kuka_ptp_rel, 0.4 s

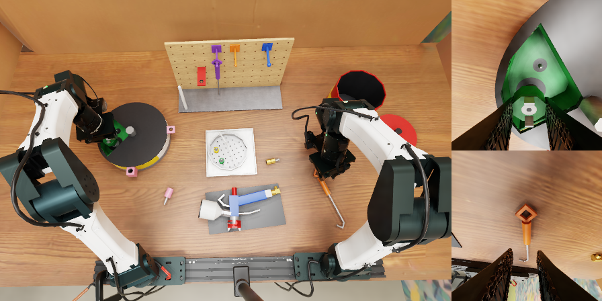R joints 2 106 69 -73 7 -18, 243 -264 64, -34 -13 -93, 35 -94 0, 31. L joints 20 123 97 -64 0 8, 385 391 62, 0 -1 -100, 22 -98 1, 38. Camera 68 26 801, 34 0 -94, -3 -100 -1

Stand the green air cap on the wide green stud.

R: GRIP(31.4)
L: PTP_REL {A1 -0.05, A2 -0.02, A3 0.05, A4 -0.10, A5 0.00, A6 -0.04}
L: GRIP(0.0)
